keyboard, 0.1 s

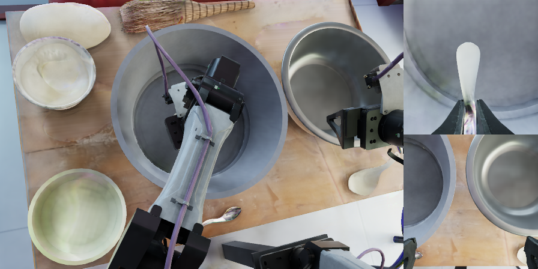R 419 549 192, -10 89 45, 97 -1 23, 90. L 140 739 184, 0 100 2, 93 -1 37, 9. Camera 854, 22 94 24, 97 -23 0

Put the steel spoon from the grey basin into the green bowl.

L> a11 r16 s9 x9
